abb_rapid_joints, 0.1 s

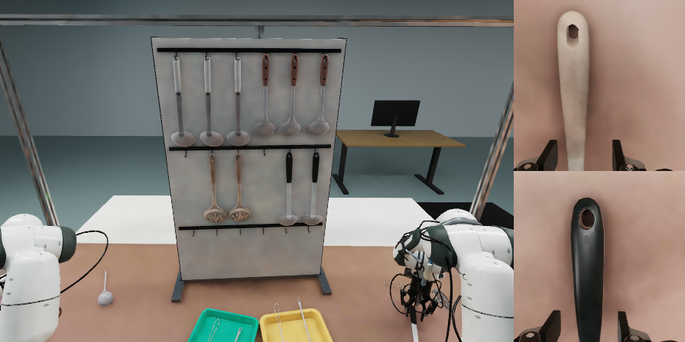R joints 0 28 -16 -118 13 126 0, 486 -651 38, -28 13 -95, -42 -91 1, 51. L joints 5 34 45 -119 -31 125 19, 332 911 43, -14 -21 -97, 78 -62 2, 49. Camera -394 -2 1057, 92 1 -38, 2 -100 0
T_ROB_R: MoveAbsJ [-0.4,27.8,-16.0,-117.8,13.0,125.9,0.3], vmax, fine, tool0;
T_ROB_R: g_MoveTo 51.2;
T_ROB_L: MoveAbsJ [5.2,33.8,45.2,-119.0,-31.1,125.5,18.6], vmax, fine, tool0;
T_ROB_L: g_MoveTo 49.0;

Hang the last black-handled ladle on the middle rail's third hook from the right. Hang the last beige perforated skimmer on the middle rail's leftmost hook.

T_ROB_R: MoveAbsJ [-0.6,28.5,-15.4,-119.7,13.8,129.7,-1.0], vmax, fine, tool0;
T_ROB_R: g_MoveTo 51.4;
T_ROB_L: MoveAbsJ [6.8,37.0,43.7,-118.2,-32.5,128.0,20.0], vmax, fine, tool0;
